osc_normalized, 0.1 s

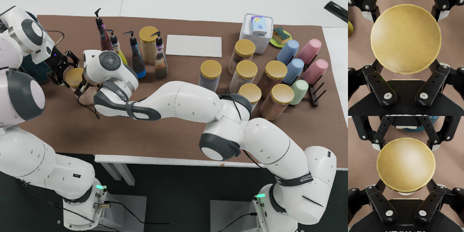R 407 429 131, 24 55 -80, 91 -41 0, 82. L 427 475 128, -20 -41 -89, -91 42 1, 82. Camera -196 18 1077, 44 2 -90, 5 -100 0

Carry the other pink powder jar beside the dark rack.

[0.000, 0.000, 0.000, 0.000, 0.000, 0.000, -0.88, 0.000, 0.000, 0.000, -0.001, 0.004, 0.000, -0.89]
